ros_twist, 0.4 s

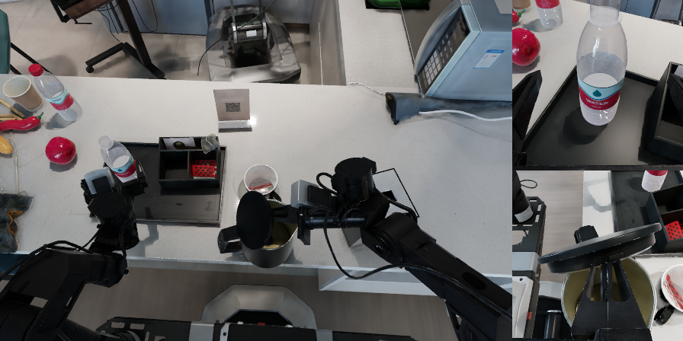R 263 0 255, 3 92 -38, 100 -3 -1, 0. L 375 365 174, 89 41 -21, 42 -91 -1, 100. Camera 67 18 855, 44 2 -90, 6 -100 0

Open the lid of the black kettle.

right_twist: {linear: {x: -0.014, y: 0.024, z: 0.029}, angular: {x: 0.00, y: 0.00, z: 0.00}}
right_gripper: {position: 0.000}
left_twist: {linear: {x: 0.000, y: 0.000, z: 0.000}, angular: {x: 0.00, y: 0.00, z: 0.00}}
left_gripper: {position: 0.101}
